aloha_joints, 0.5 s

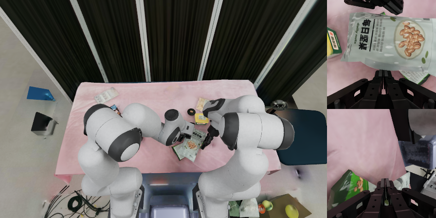R joints 0 6 -7 -152 24 118 44, 266 -208 73, -52 42 -74, -72 26 65, 1. L joints 7 7 -52 -154 -13 173 34, 328 -88 91, 9 -26 -96, -93 32 -18, 1. Camera -148 16 1190, 52 2 -85, 3 -100 -1
[0.122, 0.127, -0.904, -2.687, -0.220, 3.016, 0.587, 0.01, -0.004, 0.099, -0.117, -2.647, 0.427, 2.054, 0.762, 0.02]

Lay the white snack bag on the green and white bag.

[0.092, 0.129, -0.886, -2.734, -0.200, 3.058, 0.569, 0.00, 0.006, 0.097, -0.105, -2.646, 0.458, 2.054, 0.752, 0.00]
